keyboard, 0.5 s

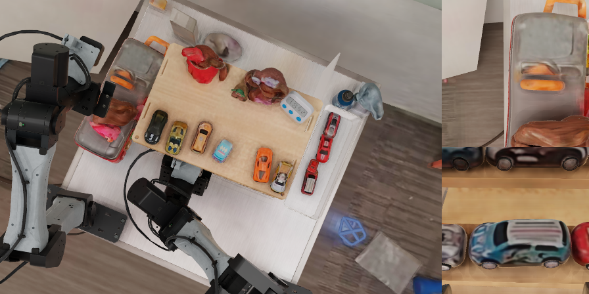R -62 1483 80, 28 49 83, 95 1 -32, 63. L -256 1254 206, 19 89 42, 92 -1 -39, 97. Camera 1567, 0 100 6, 100 0 0

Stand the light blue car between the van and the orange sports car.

R> s1
